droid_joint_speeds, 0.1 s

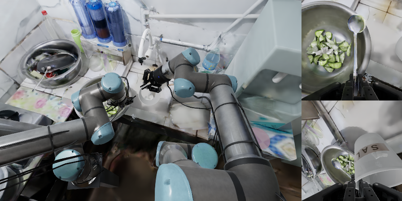R joints 80 -113 129 -106 -50 219, 359 -39 248, 11 64 -76, -72 -48 -50, 9. L joints 24 -114 135 -114 -77 -249, 302 83 165, 23 3 -97, 5 -100 -2, 12. Camera -131 -43 930, 51 -4 -86, -6 -100 1

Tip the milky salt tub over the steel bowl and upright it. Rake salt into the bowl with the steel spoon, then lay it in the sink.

[-0.14, 0.57, -0.36, 0.64, -0.70, -0.52, 1.00, 0.06, 0.83, -0.26, -0.58, -0.06, 0.10, 1.00]
